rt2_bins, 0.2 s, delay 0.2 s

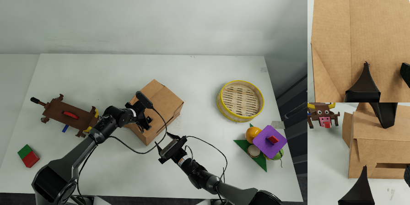R 272 -44 115, 71 59 -38, 67 -73 13, 60. L 365 32 158, 35 -40 -85, -74 -67 1, 54. Camera 62 -21 943, 42 2 -91, 2 -100 -2

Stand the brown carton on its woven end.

0 133 118 139 123 141 128 101 128 128 128 129 128 128 117
